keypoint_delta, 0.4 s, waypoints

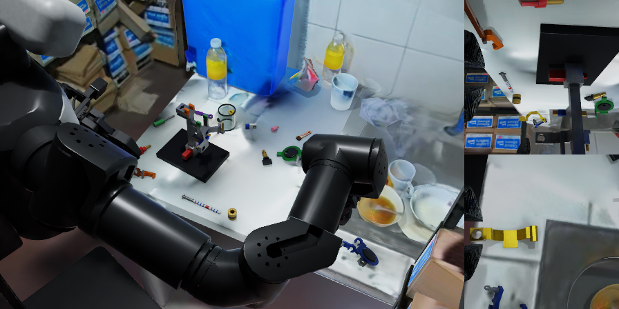R 191 962 617, -8 97 25, 94 15 -30, 24. L -251 988 855, 84 42 -36, 35 -91 -23, 19. Camera 1068, 0 76 65, 100 0 0

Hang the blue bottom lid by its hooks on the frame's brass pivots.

R562506521521515455513502421 L500500500498504501502496499
